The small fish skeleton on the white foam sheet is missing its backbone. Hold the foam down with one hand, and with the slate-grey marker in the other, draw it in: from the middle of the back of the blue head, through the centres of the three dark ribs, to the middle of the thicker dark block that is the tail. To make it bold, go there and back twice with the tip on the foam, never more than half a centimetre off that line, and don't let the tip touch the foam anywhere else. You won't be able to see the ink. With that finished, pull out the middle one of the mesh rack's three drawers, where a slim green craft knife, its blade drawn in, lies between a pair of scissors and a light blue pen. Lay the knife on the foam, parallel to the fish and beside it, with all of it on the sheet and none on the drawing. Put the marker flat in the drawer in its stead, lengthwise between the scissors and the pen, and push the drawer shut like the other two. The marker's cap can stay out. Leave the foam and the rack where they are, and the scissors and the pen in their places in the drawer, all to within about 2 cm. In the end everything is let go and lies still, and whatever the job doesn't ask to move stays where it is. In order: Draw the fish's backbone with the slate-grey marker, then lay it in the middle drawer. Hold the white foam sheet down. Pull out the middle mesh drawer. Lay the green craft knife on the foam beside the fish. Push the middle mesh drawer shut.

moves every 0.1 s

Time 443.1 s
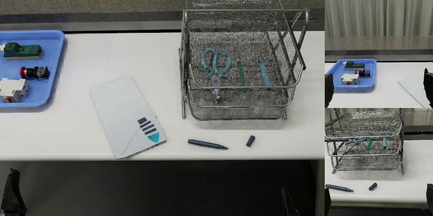C555 R566633299491518598600505509100 L422621302496498600600500504100

L505501503497503501460
L511503506494506503460
L525506514487513506460
L538506519483520510468
L553505525480526513480
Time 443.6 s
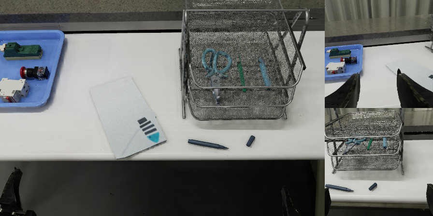C555 R566633299491518598600505509100 L430627306511517598599506488039

L562506529478529515493
L570508532479529517500
L575510533480529517500
L579513533482527517500
L581516532484526517500
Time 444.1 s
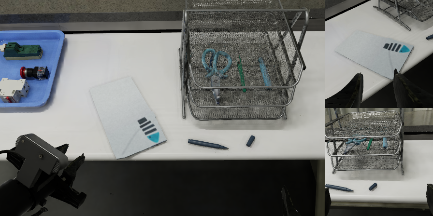C555 R566633299491518598600505509100 L458635319537554575582518446035

L579519529486523516500
L577521526487522515500
L575520523489520512500
L574518520491519511500
L570516517492517509500
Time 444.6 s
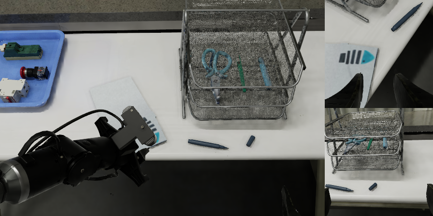C555 R566633299491518598600505509100 L489650330541577550557521421035

L567512516493516508500
L563508514495516506500
L560504512496515504500
L556500510496515503500
L553496508497514502500
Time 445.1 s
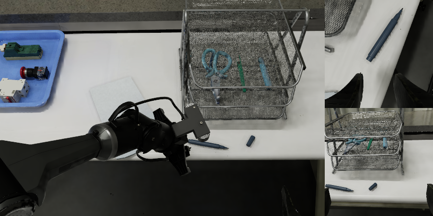C555 R566633299491518598600505509100 L513665338539586534536519409035

L546491505498513500500
L542487502498511499500
L532480499499509498500
L524473496500506497500
L516466494500504496500
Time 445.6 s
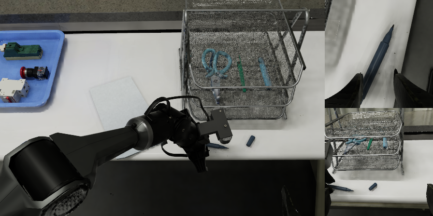C555 R566633299491518598600505509100 L524674342538589526525517405035

L511462493501502495500
L509460493501502495500
L508459493501501495500
L508459493501501495500
L508459493501501495500
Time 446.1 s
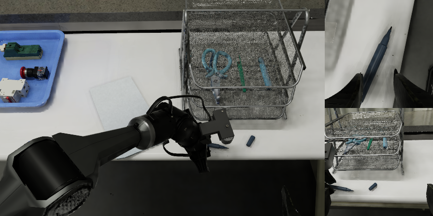C555 R566633299491518598600505509100 L525673341538589524523516404035

L507462494502501495500
L506468497502501495500
L504478499502500496500
L502489500
L500497500
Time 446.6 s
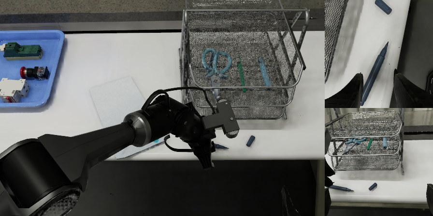C555 R566633299491518598600505509100 L527664340542587525524516404035

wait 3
L500504501501501500500
L501507503502501501500
L502515506504503501500
L503521509505503501500
L502520508505503501500
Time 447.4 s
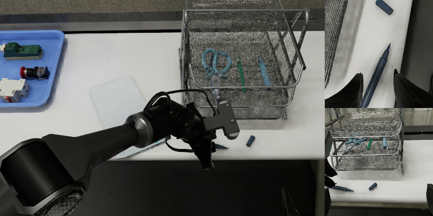C555 R566633299491518598600505509100 L528667341543586527521520404035

L501521507504502502500
L501520506503502501500
L501519506503502501500
L500516506502502501500
L499514505
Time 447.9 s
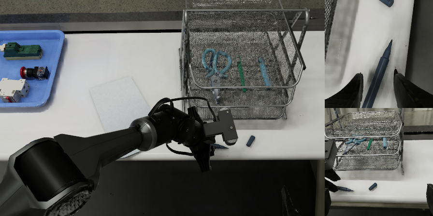C555 R566633299491518598600505509100 L528673343543586528517523404035

L499513505
L499512506
L499511506
L499510506
L499510506
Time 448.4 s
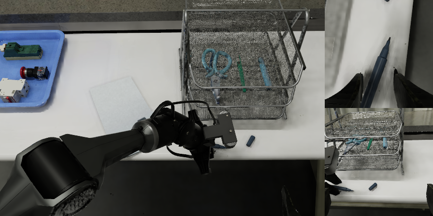C555 R566633299491518598600505509100 L529676343543586527517522404035

L499507505
L499505505
L499503505
L499503505
L499503505
L499503505
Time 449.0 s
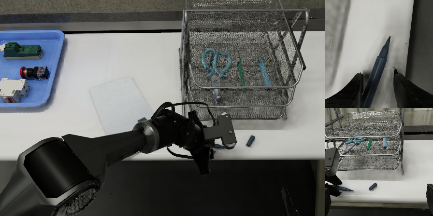C555 R566633299491518598600505509100 L529677343543586528517522404035

L499502504
L499500504
L499500503
L499500503
L499500503
L499500502
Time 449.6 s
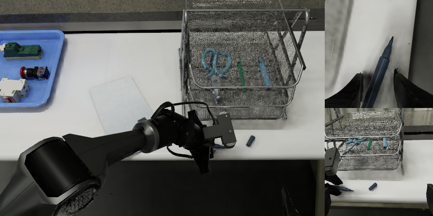C555 R566633299491518598600505509100 L529677344543586528517523404035

hold
hold
hold
L499503500500500500465
L499506500500500500466
L499505499500500500480
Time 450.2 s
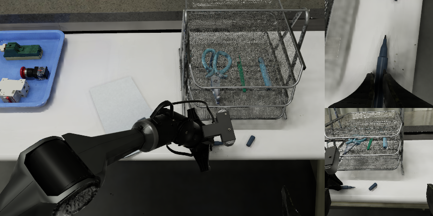C555 R566633299491518598600505509100 L529677345544585530518524405012

L500507495499500501490
L499507495499500501490
L499507495498500501490
L499503492
L499498490
L498487487497499501490
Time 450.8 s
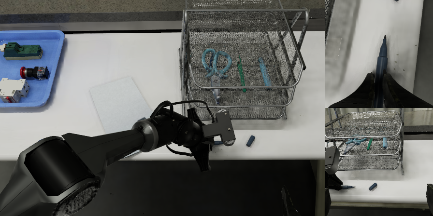C555 R566633299491518598600505509100 L529677345544585530519524405012

L497476483496497500490
L493469482491490497490
L491465483487483494490
L484471485479472490490
L479479487473463487490
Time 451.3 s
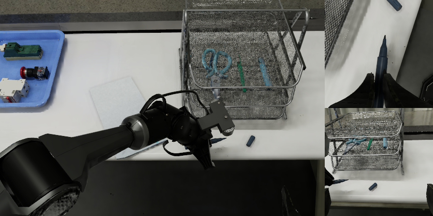C555 R566633299491518598600505509100 L525667341543586527541508409012

L475485489469457485490
L474487491468455484490
L475488493467454484490
L476488493467454484490
R497501503498498500460 L477489495467454484490
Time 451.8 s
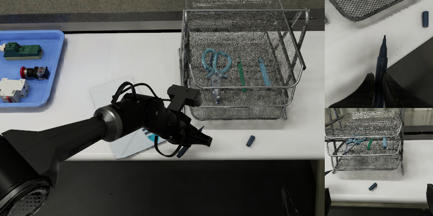C555 R566633299490519598599505509093 L515661340545587521584466458012

R493502505496497501460 L477491496467455484490
R484504513491493502460 L478492498467455484490
R476503519488490503460 L478493499467455484490
R466502527487488504460 L479494500467456484490
R459499532487487505463 L480495501467456483490
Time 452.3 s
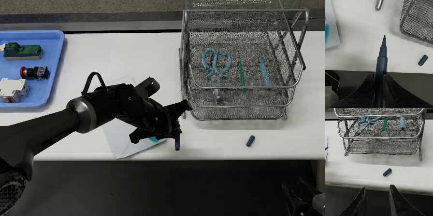C555 R557639305478537590597509520012 L505657343550584519577446533012

R453502537487488505479 L481496503468457483490
R449505540488489505500 L482497504468458483490
R445509542489490506500 L483498504468459483490
R443511543491491507500 L484498504469460482490
R442511541493491506500 L485499504469462482490
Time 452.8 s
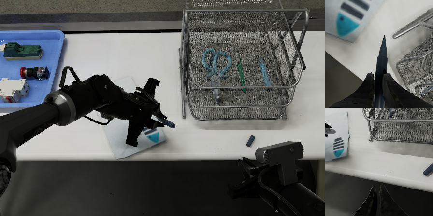C555 R537648320463555575593520531000 L497655349556580522527457586011

R442511540495491506500 L485500504470464482490
R445510537498493506500 L487501503472466483490
R447508535499494507500 L488502501472468483490
R451505532501495507500 L490503500474470484490
R454502532501495508500 L491503500475472484490
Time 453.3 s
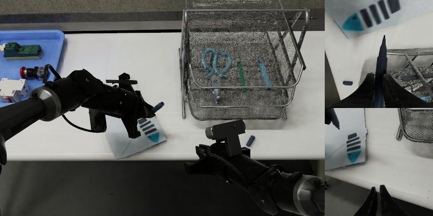C555 R517660333455561565589528536000 L490654355559576527475485596011

R457499529503495508500 L493504498477475486490
R459496527503496508500 L495505497479478487490
R463492524504496507500 L498505495484485489490
R467489522505497507500 L501505493487490491490
R475483518506498507500 L504504492490495494490
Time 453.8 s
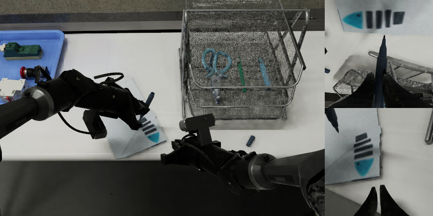C555 R504670342449561561586533538000 L487655357560574531450505586011

R481478514506498506500 L505504491492498496490
R487473511506499505500 L506504490493500496490
R490470509506499505500 L506504490494502497490
R493469507506499505500 L506504490495502497490
R494469506506499504500 L506504490495502497490
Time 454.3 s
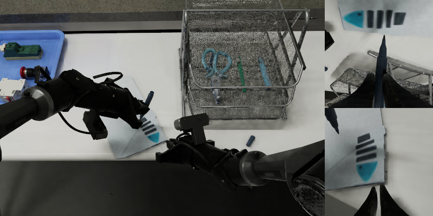C555 R501671343448560560585535539000 L487654357560574531447507585011

R494469506507499504500 L505504491495502498490
R495469507507499504500 L504504492496502498490
R495472506506499504500 L503503494497501499490
R496478505505499503500 L502502496
R498488503503500502500 L501501498
